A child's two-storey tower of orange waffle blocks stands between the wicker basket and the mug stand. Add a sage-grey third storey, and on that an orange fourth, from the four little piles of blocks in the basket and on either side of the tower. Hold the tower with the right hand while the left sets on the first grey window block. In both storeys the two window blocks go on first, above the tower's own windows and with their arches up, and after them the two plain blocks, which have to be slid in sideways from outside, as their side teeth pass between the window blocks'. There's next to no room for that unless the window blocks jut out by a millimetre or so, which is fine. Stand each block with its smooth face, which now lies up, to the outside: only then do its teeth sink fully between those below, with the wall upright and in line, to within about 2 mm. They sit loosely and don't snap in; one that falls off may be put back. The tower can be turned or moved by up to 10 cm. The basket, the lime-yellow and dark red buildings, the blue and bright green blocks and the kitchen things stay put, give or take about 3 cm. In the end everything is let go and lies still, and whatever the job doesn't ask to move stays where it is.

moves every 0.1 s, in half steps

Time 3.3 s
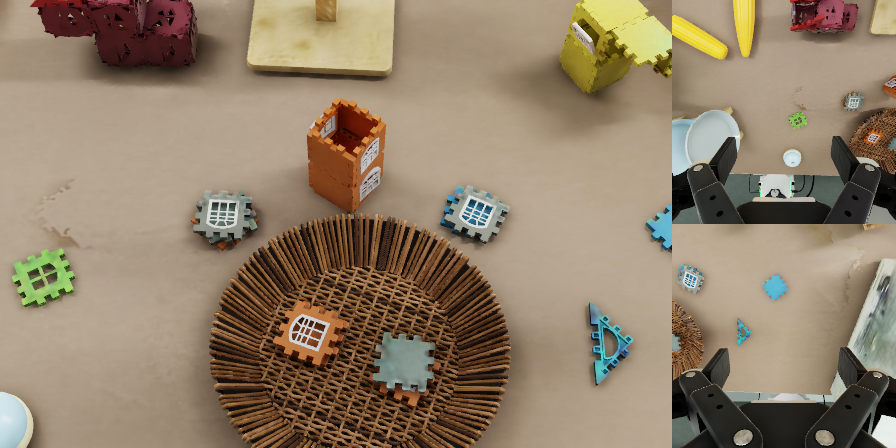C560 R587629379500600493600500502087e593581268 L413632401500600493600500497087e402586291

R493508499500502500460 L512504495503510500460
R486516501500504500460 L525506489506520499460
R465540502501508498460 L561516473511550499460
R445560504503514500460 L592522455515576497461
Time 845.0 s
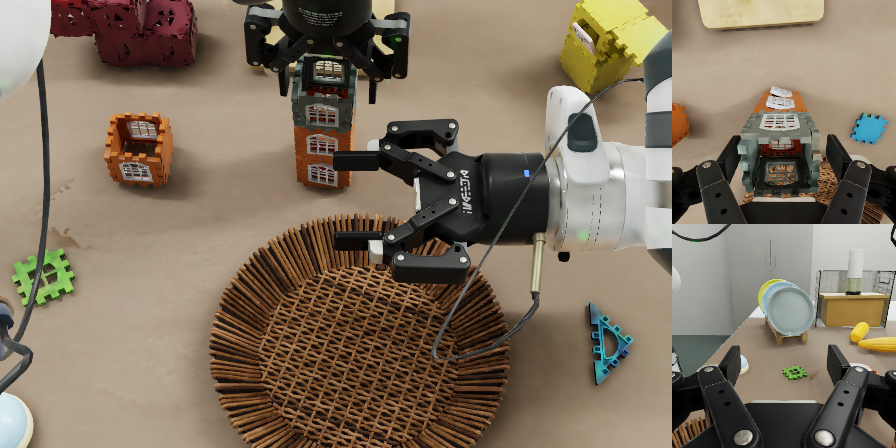C560 R494668359400500499499499600072e587584278 L494688398500600499599500488080e421597306

L493496496
L494492495
L495492496
L498494496
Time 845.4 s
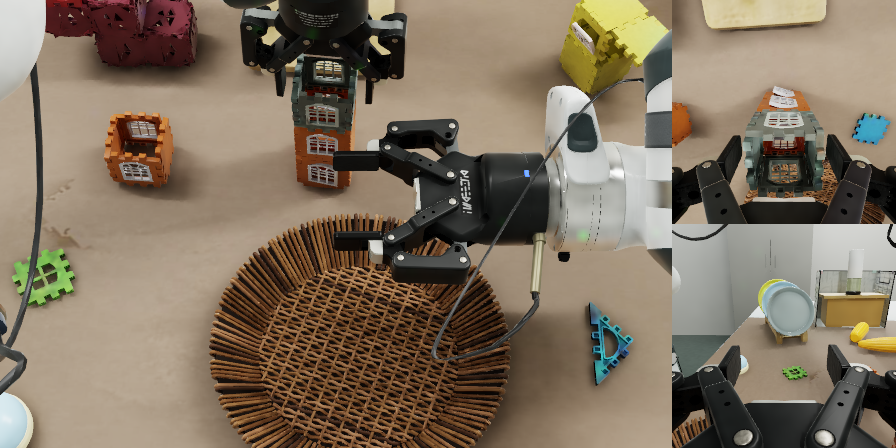C560 R494668359400500499499499600072e587584278 L493687398500600500599500488080e420597305

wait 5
L503502503
L503502503
L503502503
L504502501
L504502501
L504502501
L504502501
L504502501
L503502503
hold
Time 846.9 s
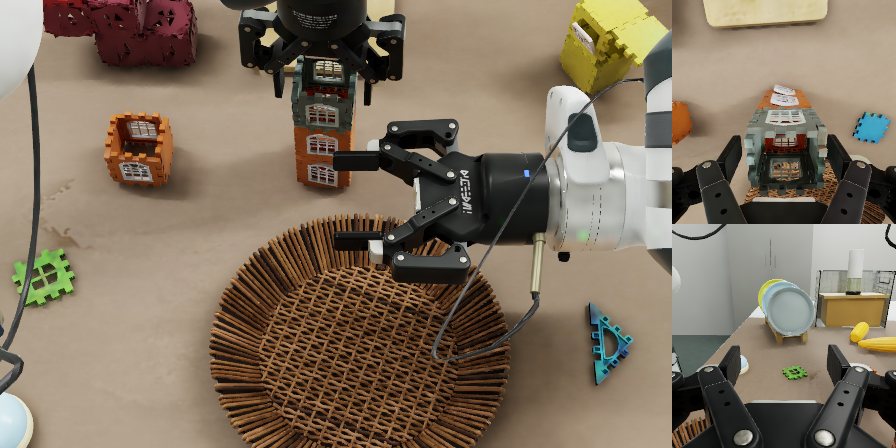C560 R494668359400500499499499600072e587584278 L493688397500600500599500488080e420596304

hold
hold
hold
hold
hold
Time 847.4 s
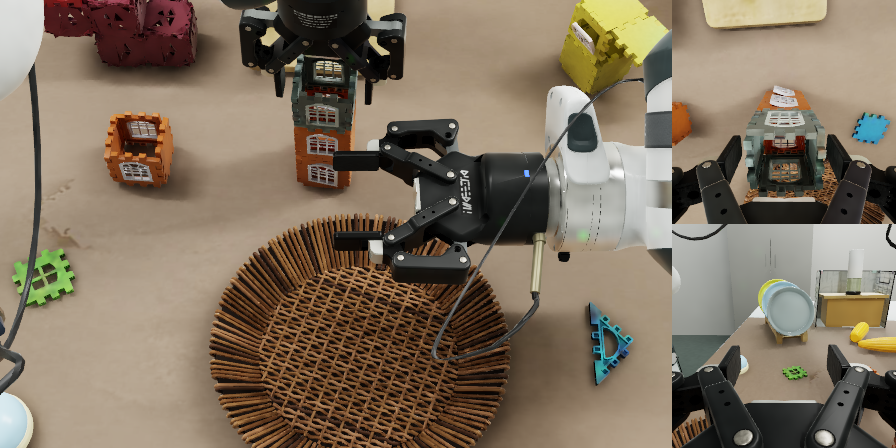C560 R494668359400500499499499600072e587584278 L493687398500600500599500488080e420597305

hold
hold
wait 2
L500498497499500502480
L500498497499500502480
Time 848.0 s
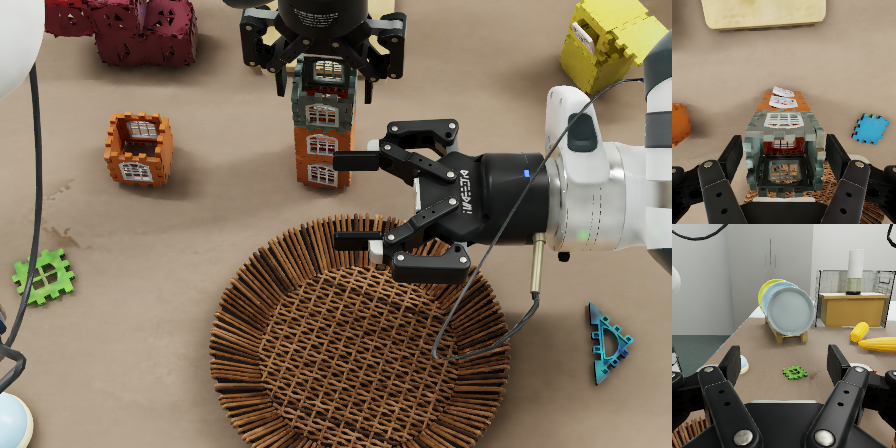C560 R494668359400500499499499600072e587584278 L493687398501600500599499488070e420597305

L500498497499500502482
hold
L498500496
L498500496
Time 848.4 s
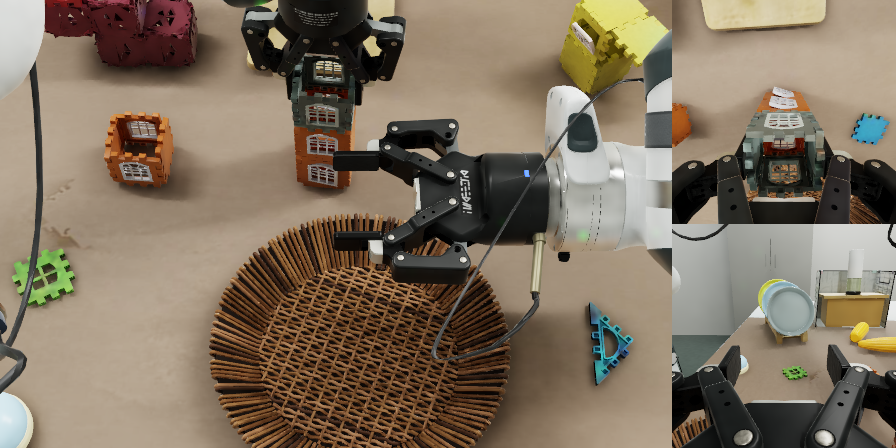C560 R494668359400500499499499600072e587584278 L493687398500600500599500488060e420597305

hold
hold
hold
hold
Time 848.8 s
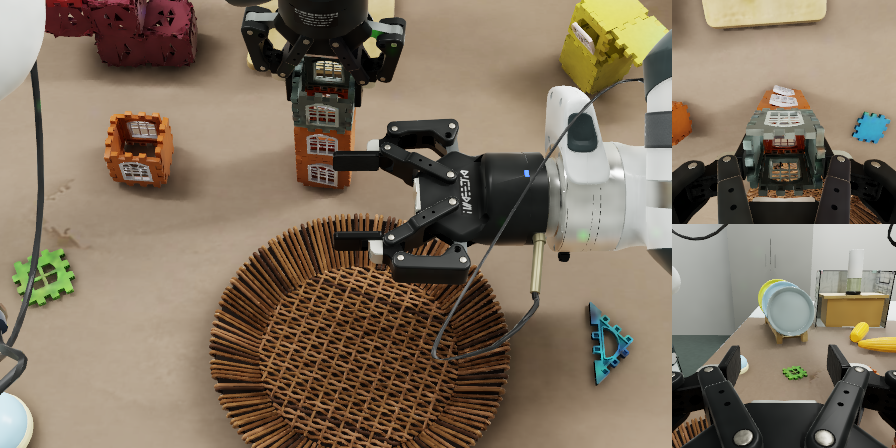C560 R494668359400500499499499600072e587584278 L493687397500600500599500488060e421597305

hold
L500500500500500500494
L500500500500500500494
L500500500500500500494
hold
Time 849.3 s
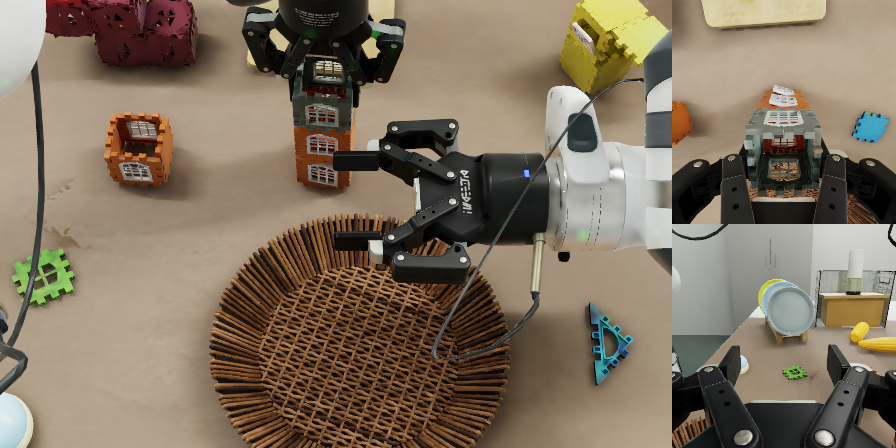C560 R494668359400500499499499600072e587584278 L493687397500600499599500488055e421597305

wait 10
L500500500500500500505
L500500500500500500505
L500500500500500500505
hold
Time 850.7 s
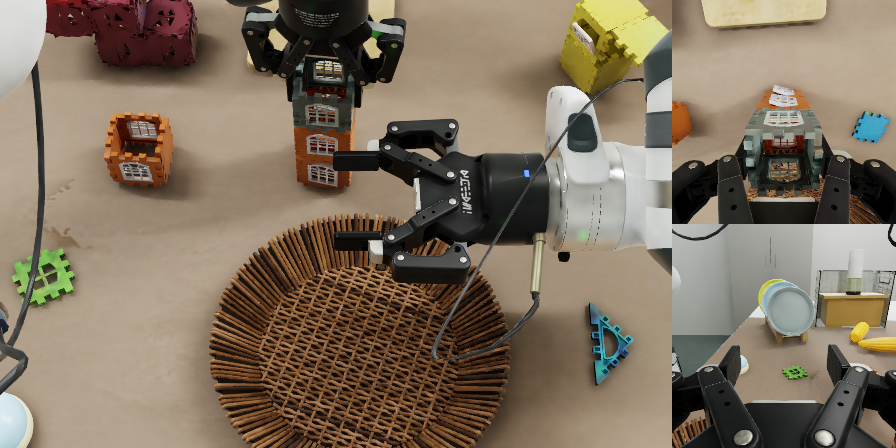C560 R494668359400500499499499600072e587584278 L493687397500600499599500488059e421597305

hold
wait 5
L500500500500500500516
L500500500500500500516
L500500500500500500515
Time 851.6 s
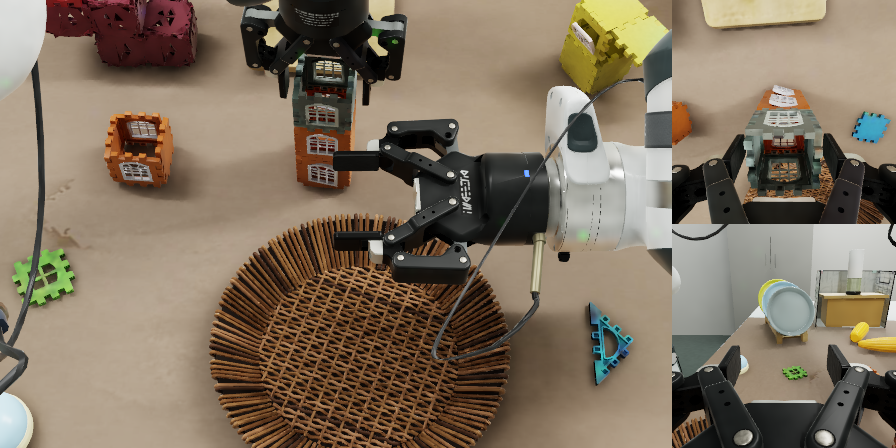C560 R494668359400500499499499600072e587584278 L493687397500600499599500488075e421597305

hold
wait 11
L500496500
L500490500
L500476500
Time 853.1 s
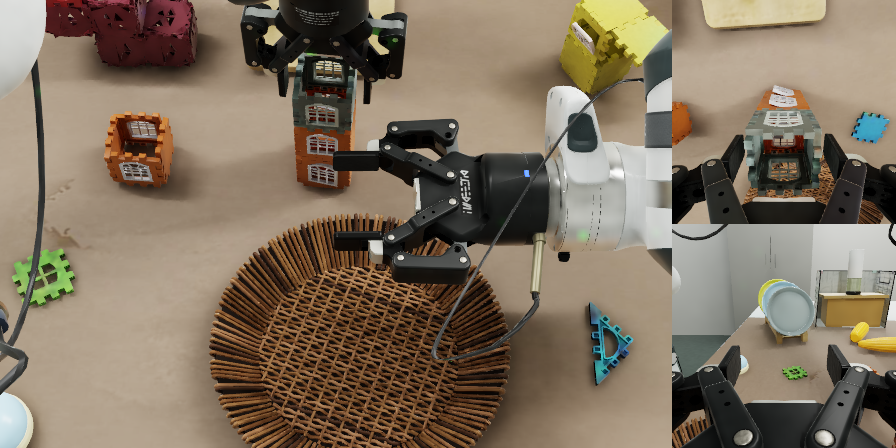C560 R494668359400500499499499600072e587584278 L493687398500600500599500488076e421597305

L498462499
L498444499
L497430497
L498420496
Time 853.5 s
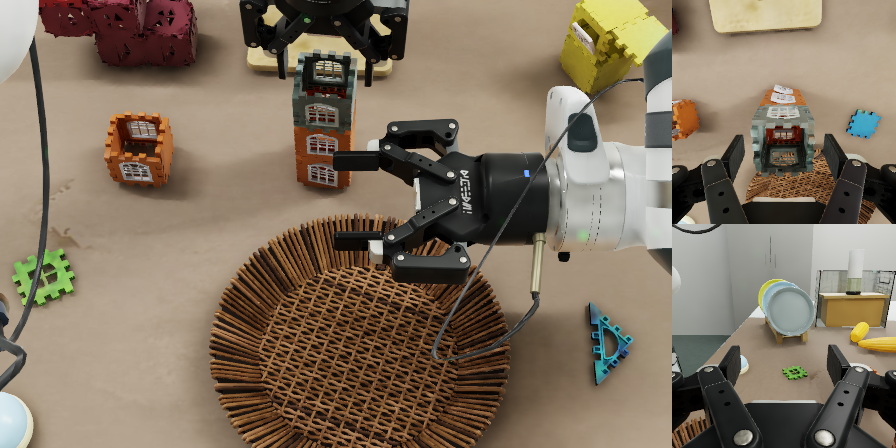C560 R494668359400500499499499600072e587584278 L494680398500600500599500488076e421597305

L498414493
L498426493
L498438493
L497460495
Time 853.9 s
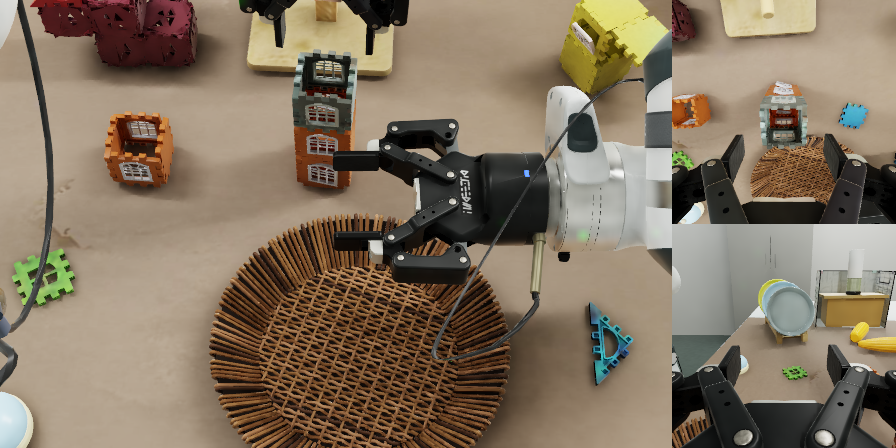C560 R494668359400500499499499600072e587584278 L494669398500600500599500488076e421596303

L498478496
L498490496
L499496494
L499496494
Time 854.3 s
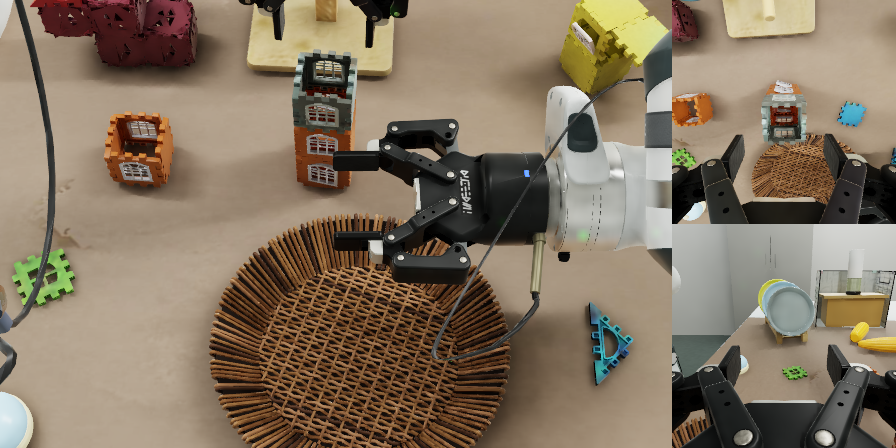C560 R494668359400500499499499600072e587584278 L494668398500600500599500488076e421596303

L499498494
L498496496
L497496497
L497496497
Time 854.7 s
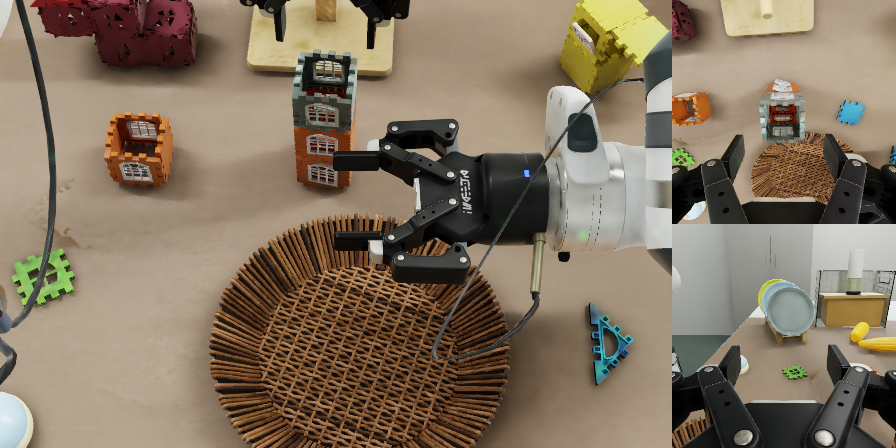C560 R494668359400500499499499600072e587584278 L494668398500600499599500488076e421595303

L496498499
hold
hold
hold
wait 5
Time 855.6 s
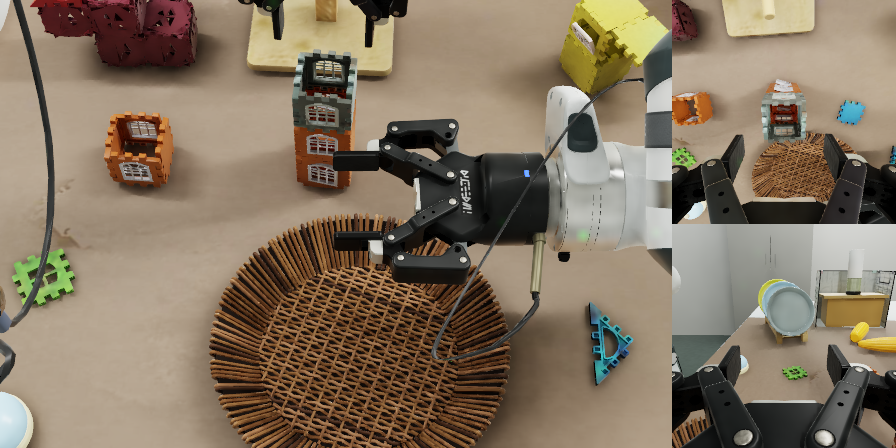C560 R494668359400500499499499600072e587584278 L493667398500600499599500488076e420595303

hold
hold
hold
hold
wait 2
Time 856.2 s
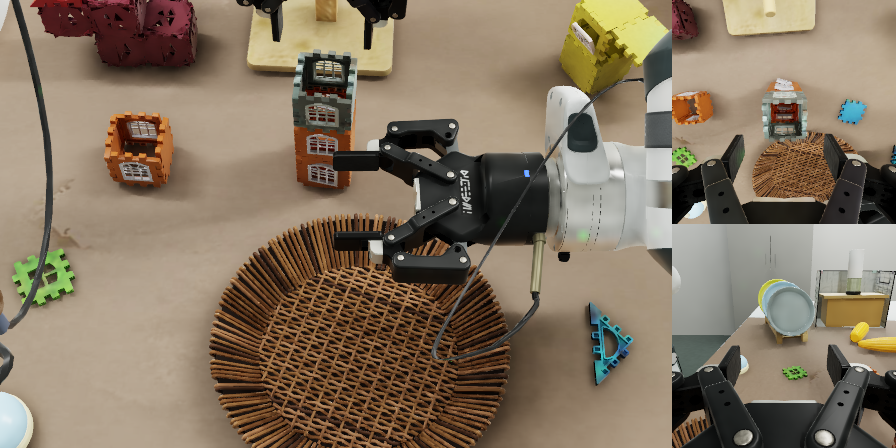C560 R494668359400500499499499600072e587584278 L493667397500600499599500488076e420595302

L493500502501502498460
L485500503501504498460
L460500508501520498460
L439500511501538498464
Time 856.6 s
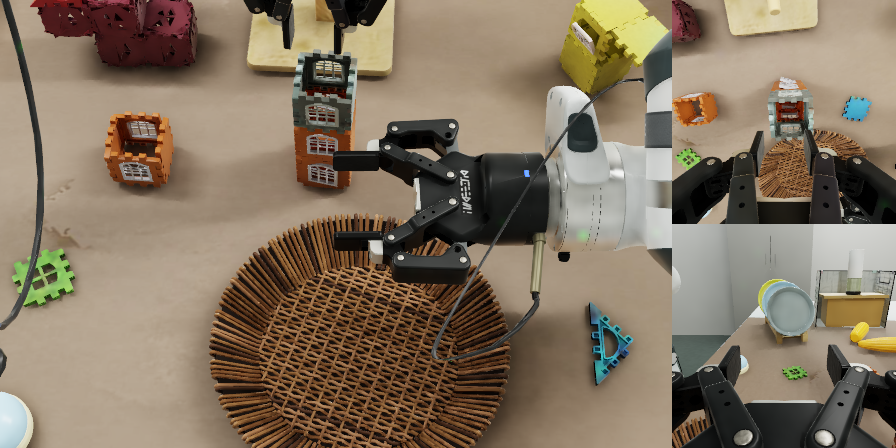C560 R494668359400500499499499600072e587584278 L490667397499600499598500482037e419594302

L413500516501564498481
L399500518503586497488
L394502518503602497500
L393504515503612497500
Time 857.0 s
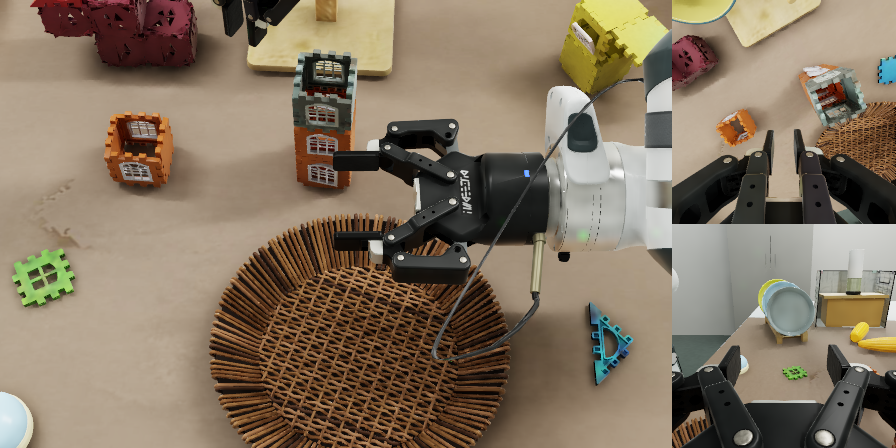C560 R494668359400500499499499600072e587584278 L474667401499600498582500443021e414591299

L396518512503616497500
L399530509503618497500
L404554509503618497500
L410570508503616497500
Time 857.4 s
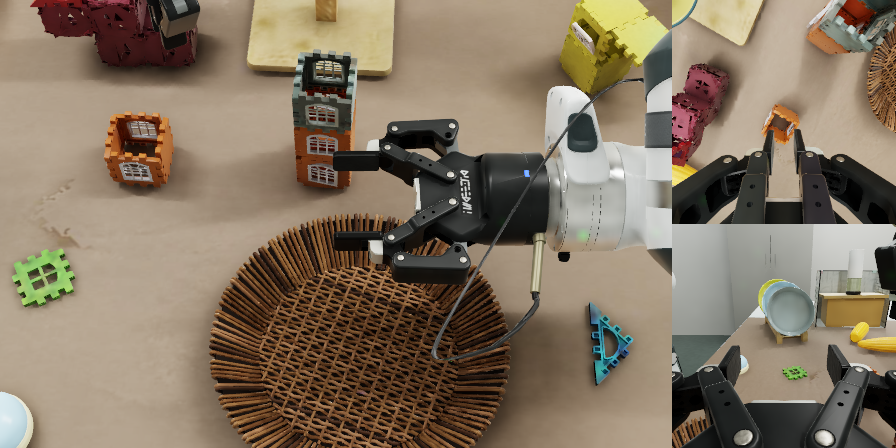C560 R494668359400500499499499600072e587584278 L456672403499600498536499407021e408589296

L427584507503600497500
L441590505503584497500
L463590503504556498500
L479586503504536498500
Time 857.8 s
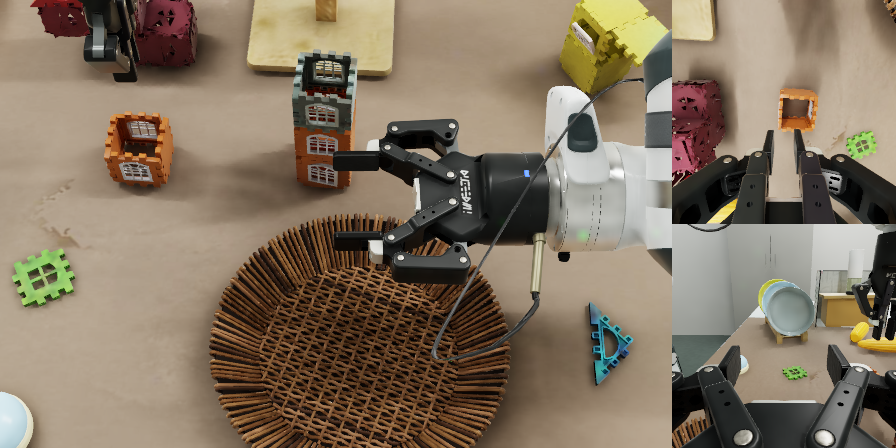C560 R494668359400500499499499600072e587584278 L446685403500600498498498400021e405588296

L495580503506520499500
L504574508504512501500
L507564511504506501500
L508554515504504501500
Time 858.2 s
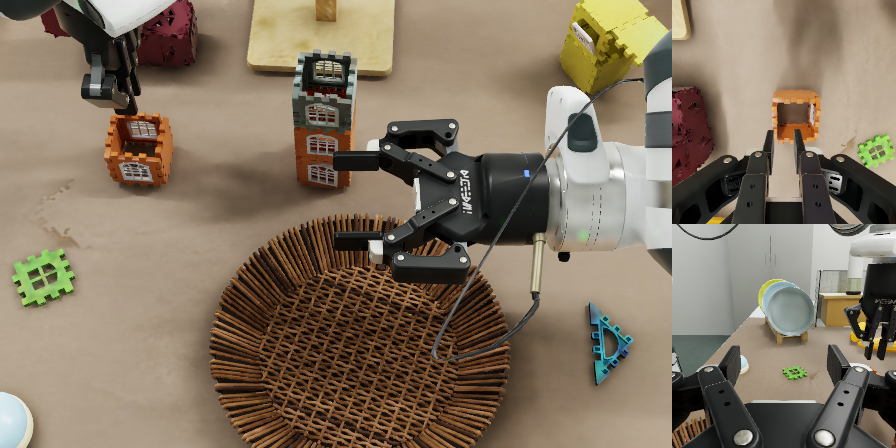C560 R494668359400500499499499600072e587584278 L445695402501600498493498400021e405589297

L507540516
L506528518
L505518519
L505510519
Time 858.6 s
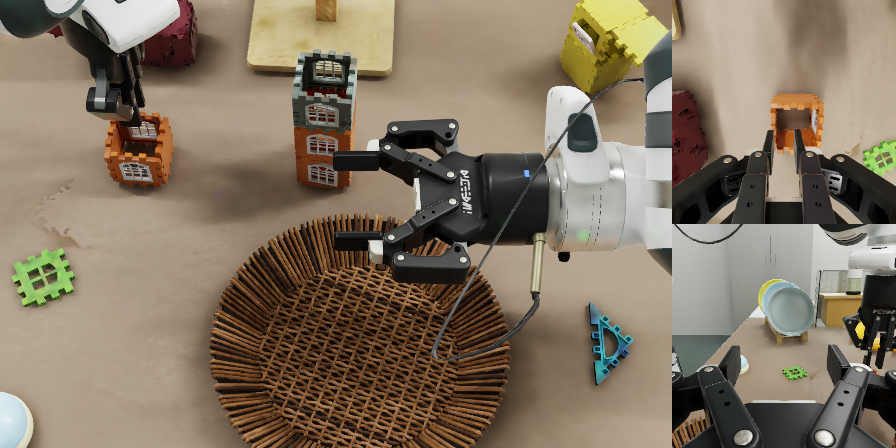C560 R494668359400500499499499600072e587584278 L445699402501600498493498400021e405590298

L505508519
L505508519
L505508519
L506508515
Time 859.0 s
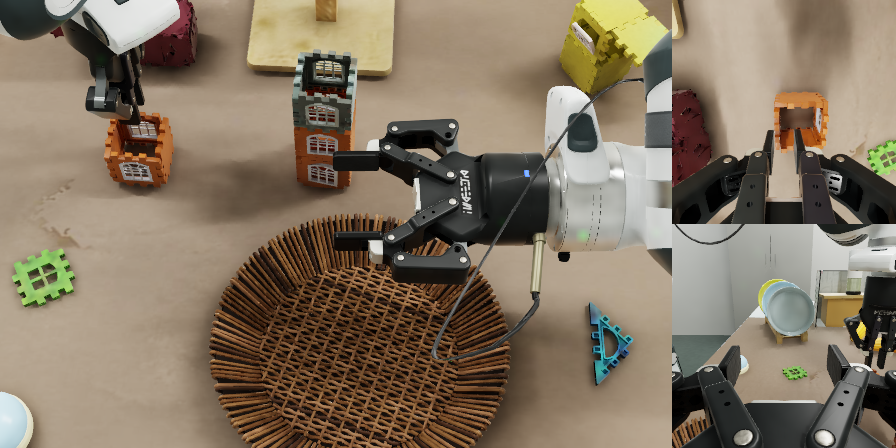C560 R494668359400500499499499600072e587584278 L445699403500600500492500400021e405590299

L507504511
L508500509
L506498505
L503496505
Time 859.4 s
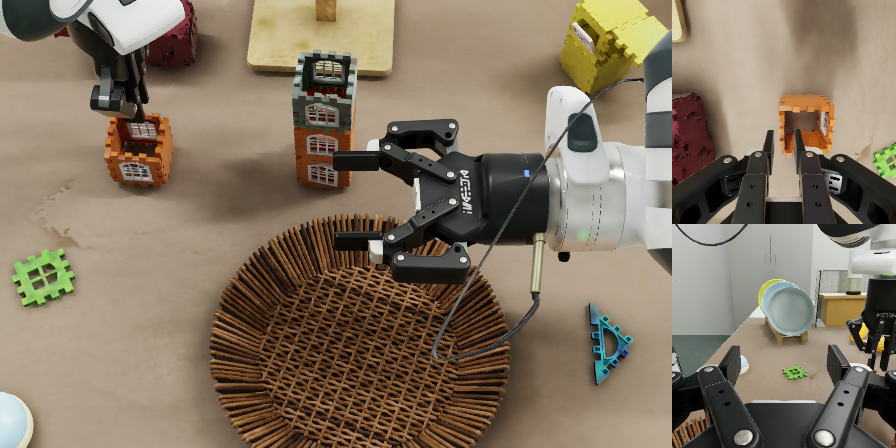C560 R494668359400500499499499600072e587584278 L446700404500600500491500400021e405591300

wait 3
L498500496
L499500494
L499500494
L498500496
L498500496
L498500496
L498500496
L498500496
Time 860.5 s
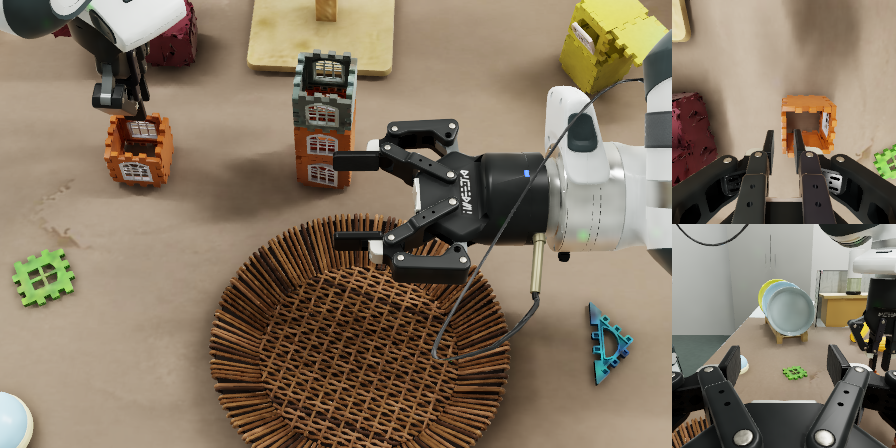C560 R494668359400500499499499600072e587584278 L446700404500600500492500400021e405591300

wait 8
L500504500
L500508500
L500516500
L500522500
L500524500
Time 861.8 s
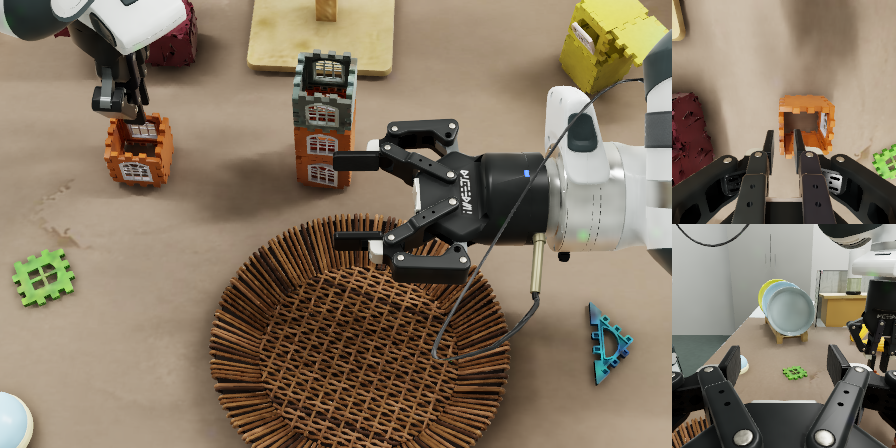C560 R494668359400500499499499600072e587584278 L445701404500600499492499400021e405591301

L502526501
L502526504
L502522507
L504522508
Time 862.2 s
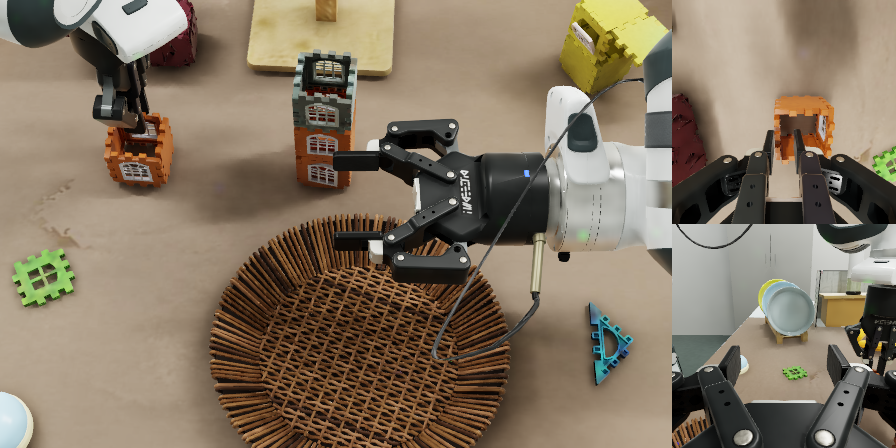C560 R494668359400500499499499600072e587584278 L445703403499600498492498400021e404592302

L504522508
L505520509
L502516510
L504512511
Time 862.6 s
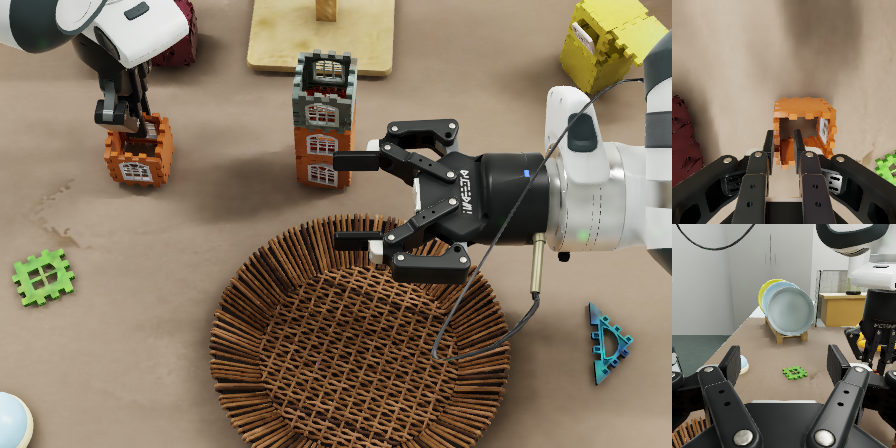C560 R494668359400500499499499600072e587584278 L445705403499600498492498400021e404592302

L504510511
L502510510506500499492
L502510510506500499492
L502508507504500498493
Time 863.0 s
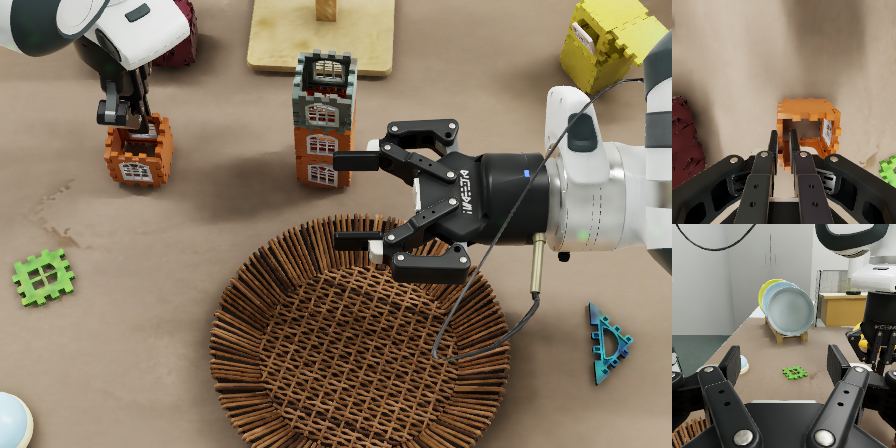C560 R494668359400500499499499600072e587584278 L445706404500600499492499400014e404592302

L502506504
hold
hold
hold
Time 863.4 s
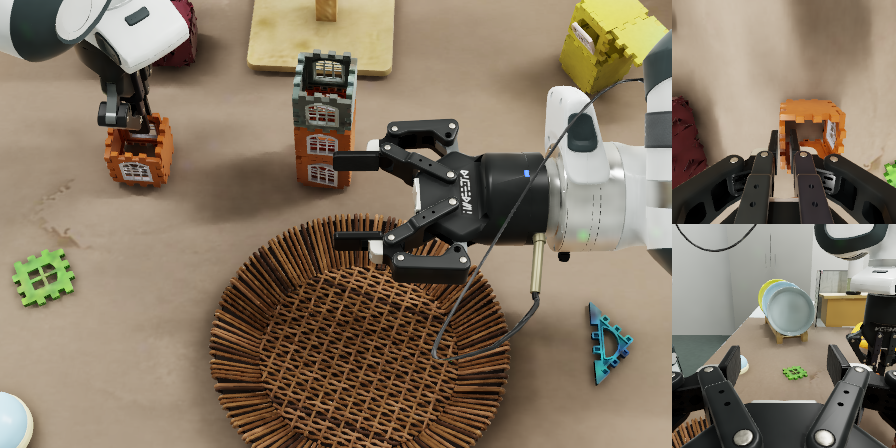C560 R494668359400500499499499600072e587584278 L445706404500600500492500400014e404592303

hold
hold
hold
L500498500500500500495
L500498500500500500495
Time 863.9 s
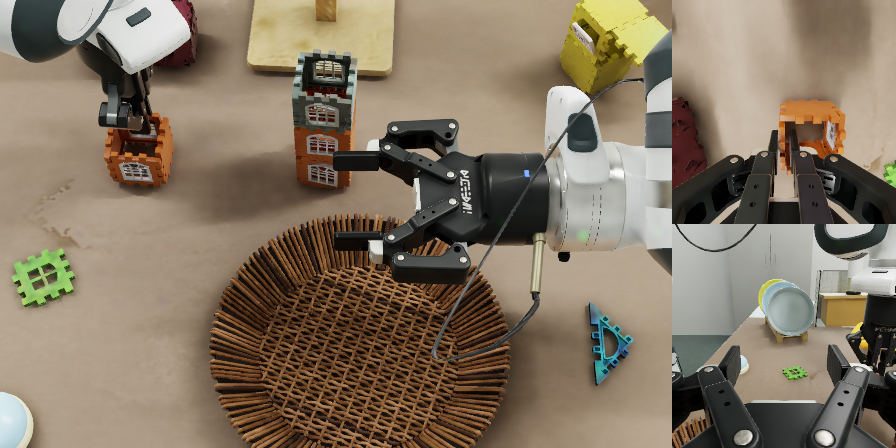C560 R494668359400500499499499600072e587584278 L446706404500600500492500400011e405592303

L500498500500500500495
hold
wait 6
L500498500500500500491
L500498500500500500491
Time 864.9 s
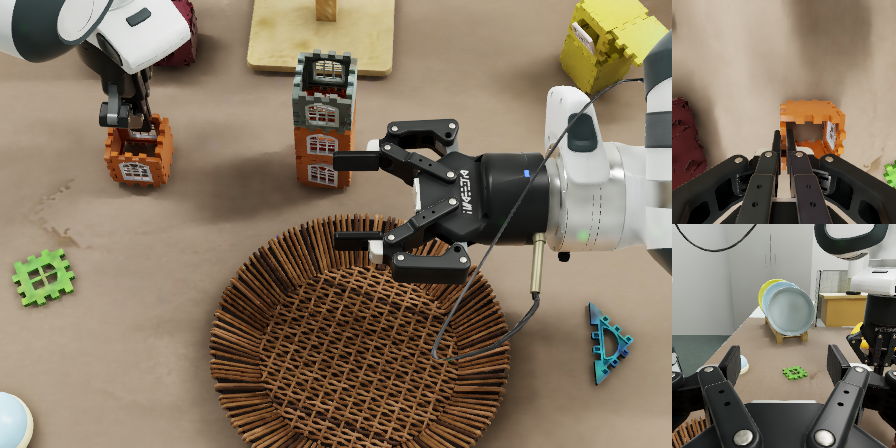C560 R494668359400500499499499600072e587584278 L446706404500600500492500400007e405592303

L500498500500500500492
L500498500500500500494
L500498500500500500494
L500498500500500500494
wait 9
L500500503
hold
L502500504
L501502506
L501502506
L502502504
L500504503
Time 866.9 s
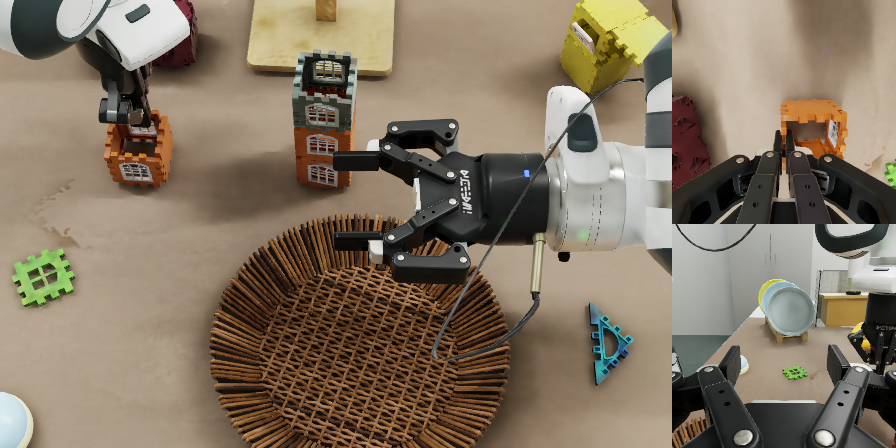C560 R494668359400500499499499600072e587584278 L446706405500600501492501400006e405592303

L500504503
L500504503
L502504501
L502504501
L502504501
L502504501
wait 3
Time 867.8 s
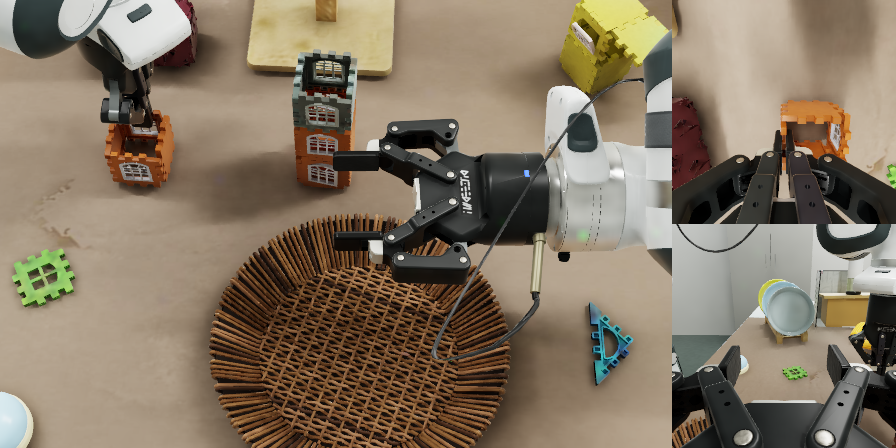C560 R494668359400500499499499600072e587584278 L446706405500600500492500400006e405593303

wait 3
L499500502
hold
L499500504
L499500504
L499500504
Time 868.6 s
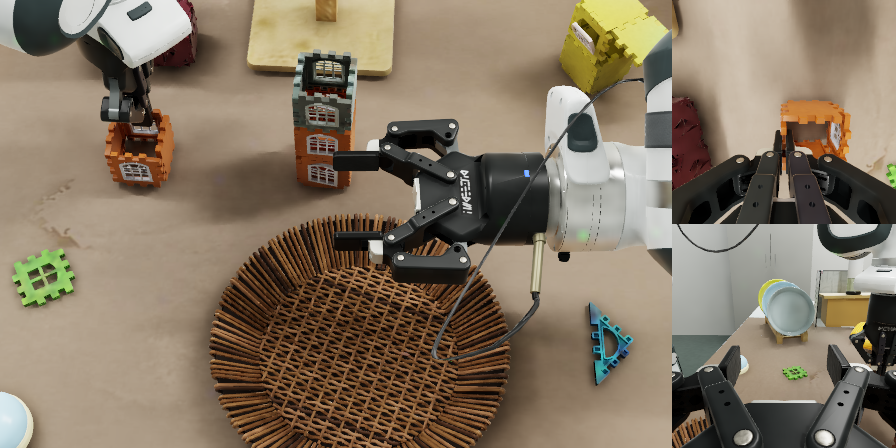C560 R494668359400500499499499600072e587584278 L446706405500600500492500400006e405593303

L499502507
L499502504
L499502504
hold
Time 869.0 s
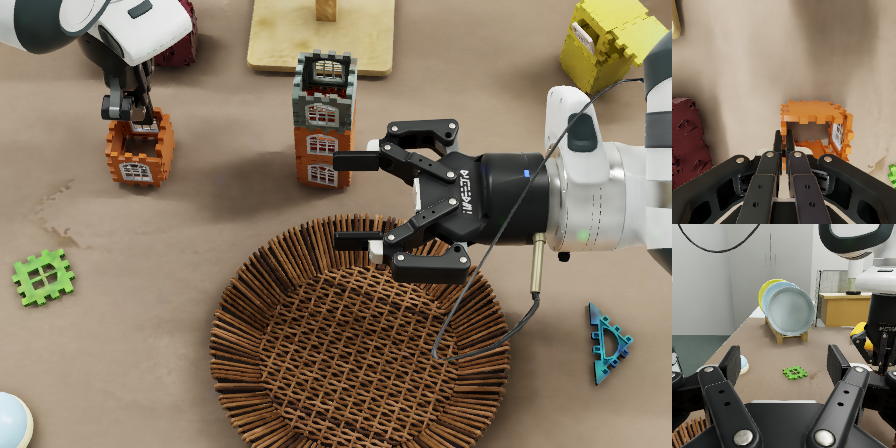C560 R494668359400500499499499600072e587584278 L446706406500600500492500400006e405593304

hold
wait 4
L500500503
L500502503
L501502506
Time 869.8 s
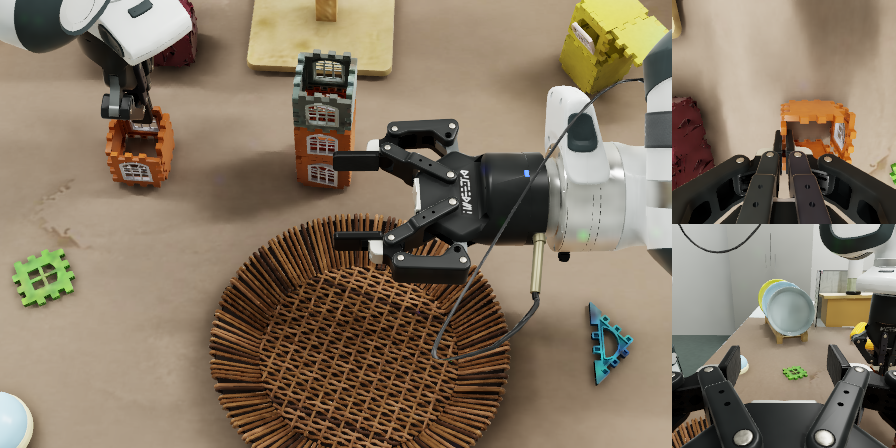C560 R494668359400500499499499600072e587584278 L446706406500600500492500400006e405593304

L500502503
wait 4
L499500502
L500500503
L499500504
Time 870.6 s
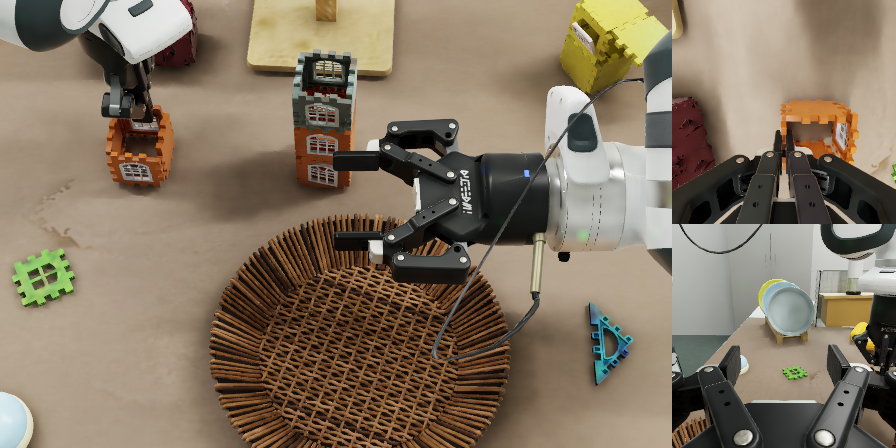C560 R494668359400500499499499600072e587584278 L446706407500600500492500400006e405594305

L501500506
L501502506
L501502506
L501502506
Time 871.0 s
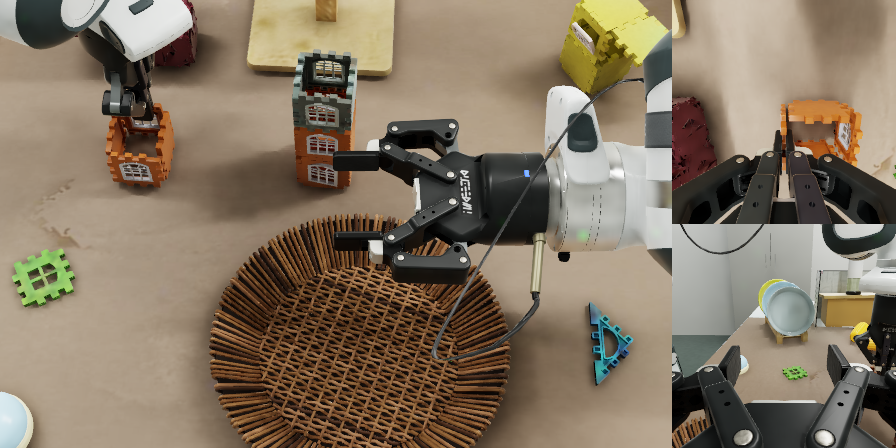C560 R494668359400500499499499600072e587584278 L446706407500600500492500400006e405594305

L501500506
L501500506
L501500506
L502500504
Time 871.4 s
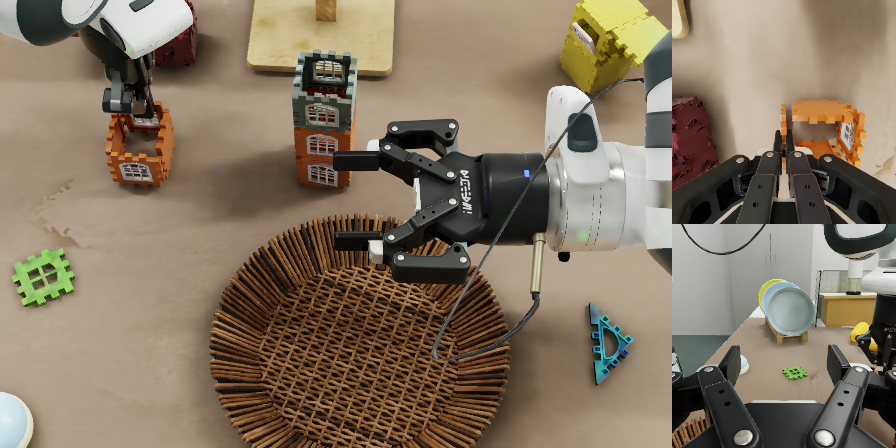C560 R494668359400500499499499600072e587584278 L446706408500600500492500400006e405594306

L502502504
L500502503
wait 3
L500498503
L500498503
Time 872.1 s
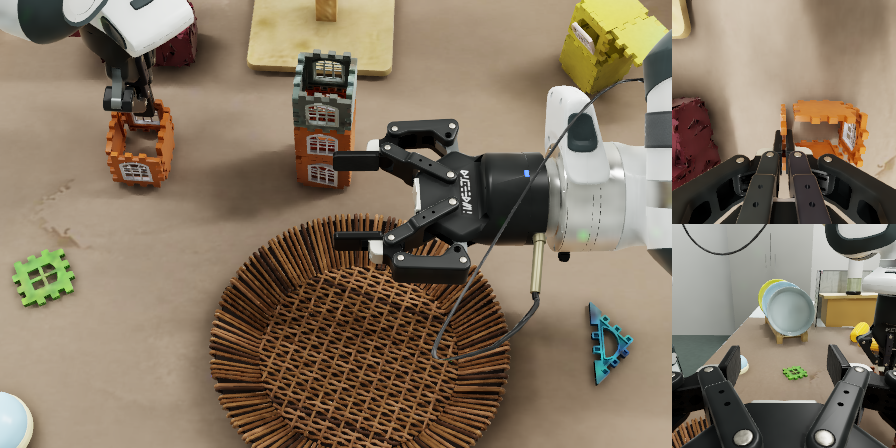C560 R494668359400500499499499600072e587584278 L446706409500600500492500400006e405595306

L501484506
L501472508
L501448508
L501428506
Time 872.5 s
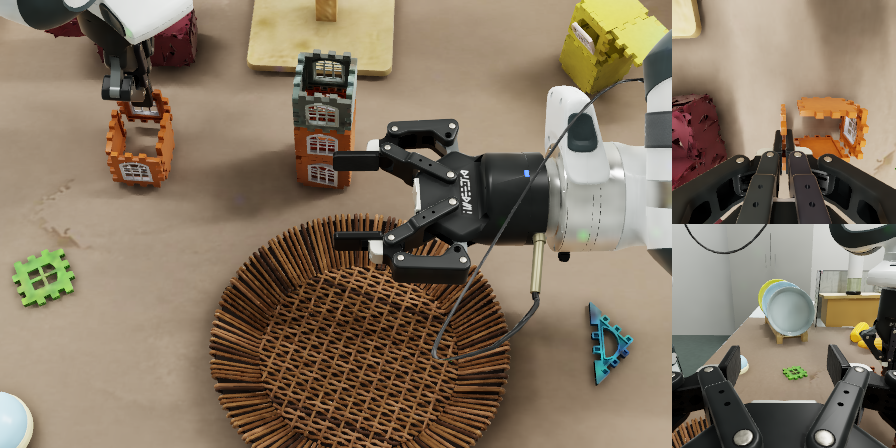C560 R494668359400500499499499600072e587584278 L446703410499600500492500400006e405594306

L503402500
L502380494
L507364488
L512358486
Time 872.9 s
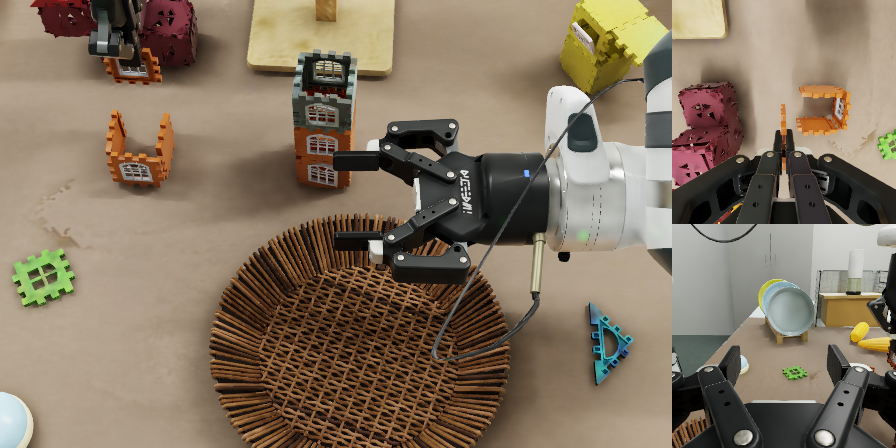C560 R494668359400500499499499600072e587584278 L445687412498600501493500400006e405592303

L530362483498504496494
L545366483497504495494
L575390482497506495494
L597410484497506495494
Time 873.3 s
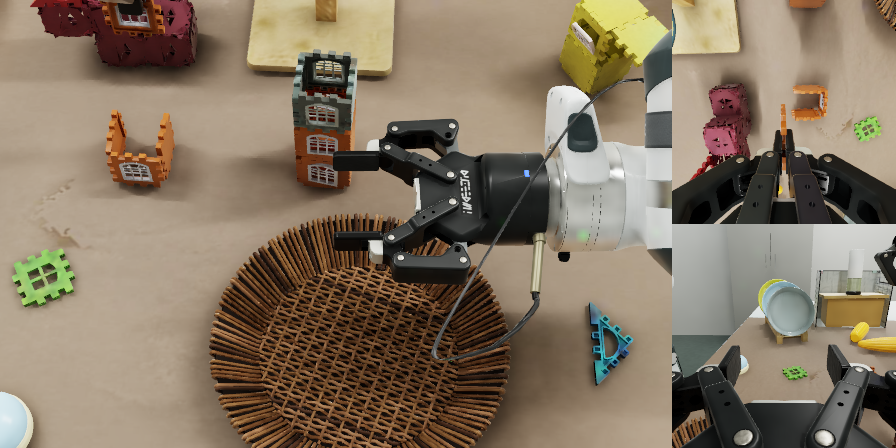C560 R494668359400500499499499600072e587584278 L451668410497600501491500400006e407591300

L615444484497504495494
L624470489497502495494
L627492494497502495494
L623504499
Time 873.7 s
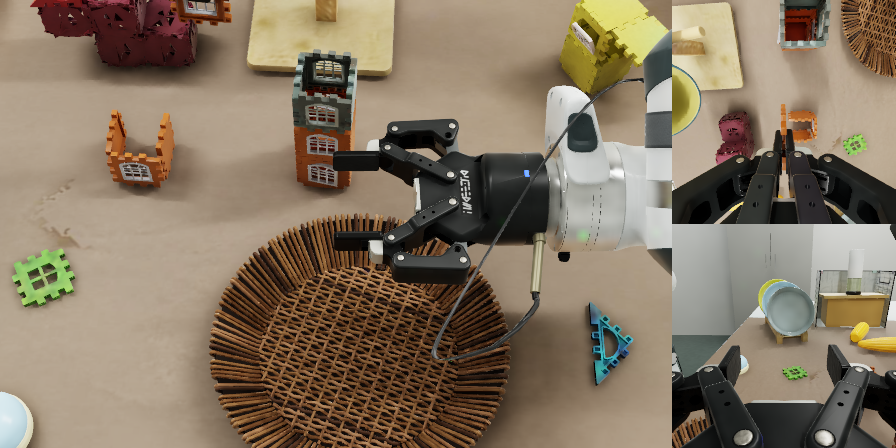C560 R494668359400500499499499600072e587584278 L468662407498600500488500401006e412593302

L619506501
L618504502
L607500503
L597498503
